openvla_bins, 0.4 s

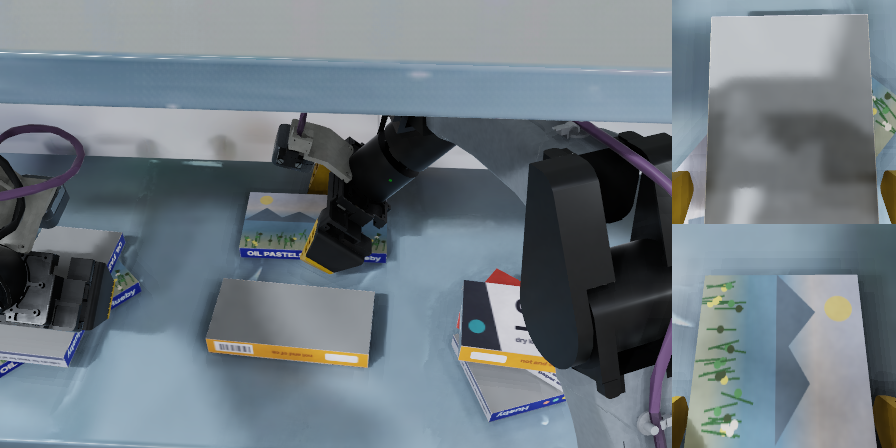R -24 -3 759, -65 51 56, 5 -71 70, 92. L -278 64 661, 6 21 98, 99 10 -8, 93. Camera 558, 0 -70 -72

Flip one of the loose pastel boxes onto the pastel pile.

128 128 128 128 128 128 255 128 130 131 125 129 128 255
